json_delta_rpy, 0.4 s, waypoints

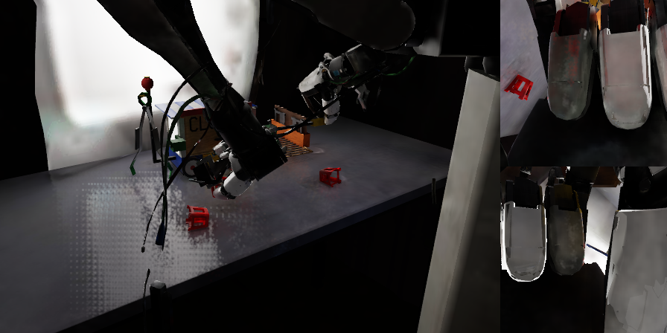R 431 -219 108, 15 10 -98, -98 17 -13, 14, tips 41 90 66, 42 50 71, 27 74 5, 41 73 -7, 56 69 -19. L 340 168 55, 21 -1 -98, 63 -77 14, 32, tips 34 -102 74, 36 -44 77, 19 -74 13, 33 -75 -2, 47 -74 -14. Camera -288 583 412, 73 -56 -38, -61 -79 0

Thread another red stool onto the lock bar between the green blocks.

{"right": {"position": {"x": -0.1, "y": 0.1, "z": -0.1}, "grip": 0.00, "thumb": {"thumb_x": 0.1, "thumb_y": 0.3, "thumb_z": 0.0}, "index": {"index_x": 0.0, "index_y": -0.1, "index_z": 0.0}}, "left": {"position": {"x": 39.5, "y": -22.2, "z": 28.2}, "rotation": {"roll": -4.9, "pitch": -3.7, "yaw": 17.4}, "grip": 0.00, "thumb": {"thumb_x": 0.0, "thumb_y": -0.1, "thumb_z": 0.0}}}
